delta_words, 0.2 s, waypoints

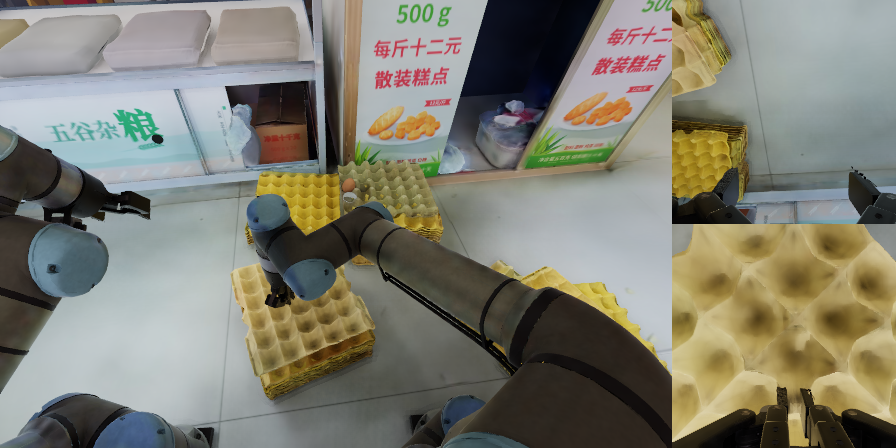R -119 721 404, 0 100 1, -39 1 -92, 13. L -434 492 468, -1 88 47, -100 1 -5, 87. Camera 920, 0 74 67, 100 0 0

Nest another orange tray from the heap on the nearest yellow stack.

R down 13 tipaway 0 close 13
